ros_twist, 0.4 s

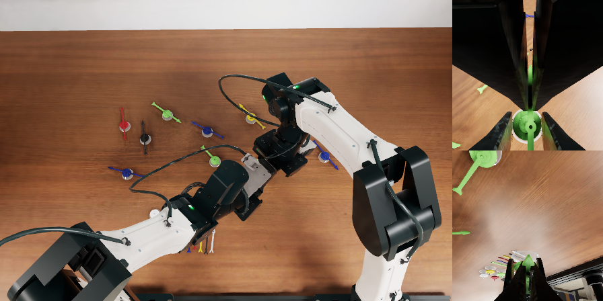R 281 -54 97, -29 28 -92, -76 -65 5, 3. L 266 -33 84, 49 -58 -66, -76 -65 0, 24. Camera 9 28 897, 38 1 -92, 0 -100 -1

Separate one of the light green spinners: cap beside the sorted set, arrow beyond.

right_twist: {linear: {x: 0.001, y: -0.001, z: 0.000}, angular: {x: -0.01, y: -0.02, z: 0.01}}
right_gripper: {position: 0.000}
left_twist: {linear: {x: 0.004, y: -0.001, z: 0.005}, angular: {x: -0.01, y: 0.00, z: 0.00}}
left_gripper: {position: 0.000}
